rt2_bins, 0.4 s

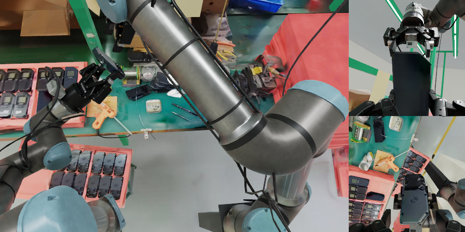R 512 106 507, -30 41 -86, -92 -35 15, 72. L 482 122 420, 47 -81 34, -88 -42 21, 53. Camera 69 -2 1035, 37 -8 -92, -8 -100 5

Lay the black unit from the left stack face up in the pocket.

0 128 128 129 128 128 128 44 133 123 112 140 143 121 218
